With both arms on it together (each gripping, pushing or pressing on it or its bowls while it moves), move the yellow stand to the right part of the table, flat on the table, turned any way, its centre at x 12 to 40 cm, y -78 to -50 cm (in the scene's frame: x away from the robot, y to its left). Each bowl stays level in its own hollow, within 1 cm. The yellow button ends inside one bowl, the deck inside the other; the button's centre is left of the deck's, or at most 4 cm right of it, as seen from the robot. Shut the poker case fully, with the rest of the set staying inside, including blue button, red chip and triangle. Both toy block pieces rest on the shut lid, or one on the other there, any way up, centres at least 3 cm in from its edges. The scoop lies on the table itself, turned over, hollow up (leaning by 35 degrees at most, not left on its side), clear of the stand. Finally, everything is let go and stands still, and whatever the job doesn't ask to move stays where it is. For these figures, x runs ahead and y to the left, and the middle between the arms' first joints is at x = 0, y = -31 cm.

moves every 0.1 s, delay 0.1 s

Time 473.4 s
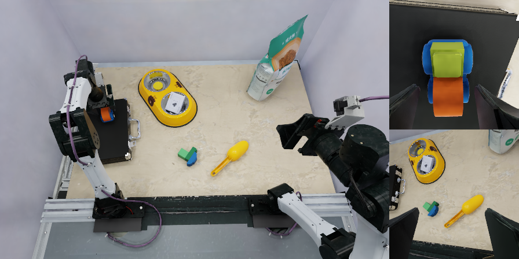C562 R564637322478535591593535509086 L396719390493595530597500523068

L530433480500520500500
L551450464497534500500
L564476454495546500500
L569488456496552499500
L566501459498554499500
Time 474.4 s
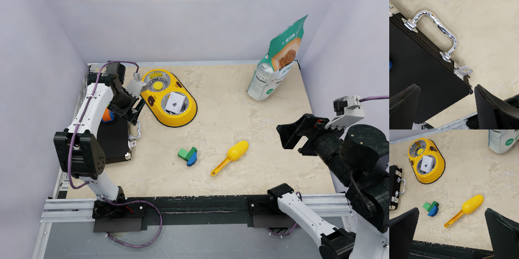C562 R564637322478535591593535509086 L432707371517596520579499439068

L567511470504555496500
L567511469503554495500
L567513469503554495500
L566515468502554495500
L563521468502554495500
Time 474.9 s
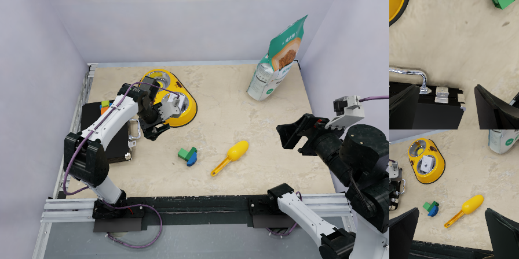C562 R564637322478535591593535509086 L458714359527596506527498404068

L560527469501553495500
L553537472499551496500
L548541475498548497500
L539536480498540497500
L532529483499534496500
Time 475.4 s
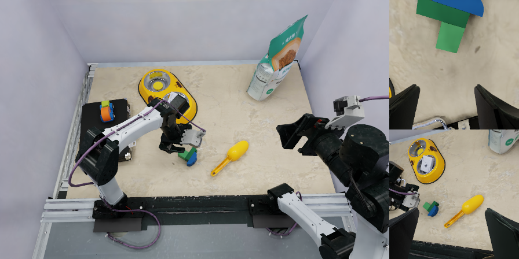C562 R564637322478535591593535509086 L478725349527596489468498405068

L521517488499523496500
L513509491498515496500
L508503493498509497500
L506502492497506498500
L505502491496505498500
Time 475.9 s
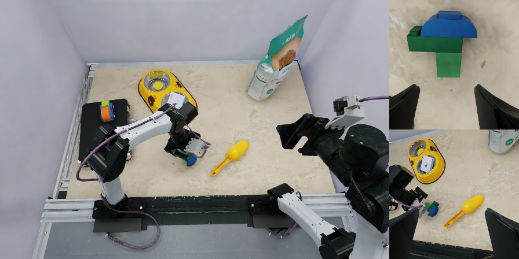C562 R564637322478535591593535509086 L484730348526596486449501414068

L504502491496505499500
L504502491496505499500
L504502491496504499500
L504502491496504499500
L504502491496504499500
